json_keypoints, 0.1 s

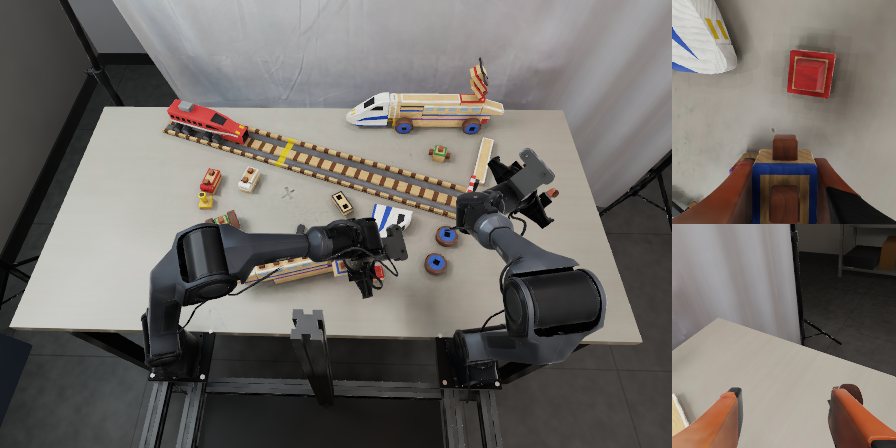R 311 -433 219, 55 -76 -34, -83 -54 -14, 51. L 185 -70 81, 25 2 -97, -94 -22 -25, 31. Camera -192 -49 903, 50 3 -86, 3 -100 -2
{"right": {"points": [244.9, -341.5, 259.5, 340.7, -413.5, 223.8, 282.1, -451.9, 213.8]}, "left": {"points": [155.7, -73.4, 197.1, 161.2, -76.1, 74.5, 209.3, -64.8, 87.0]}}

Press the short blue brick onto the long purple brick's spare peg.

{"right": {"points": [245.0, -341.4, 259.4, 341.0, -413.3, 223.7, 282.1, -451.8, 213.7]}, "left": {"points": [155.5, -72.6, 187.2, 166.3, -71.7, 66.2, 202.1, -63.6, 75.4]}}
